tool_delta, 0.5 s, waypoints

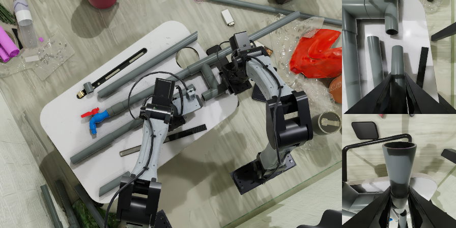R 192 1267 271, -23 96 -13, 46 -1 -89, 33. L 31 1232 176, 35 93 15, 45 -2 -89, 25. Camera 1285, 0 99 14, 100 0 0

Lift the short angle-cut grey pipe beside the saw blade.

R500500500500500500467 L518489503504489498475
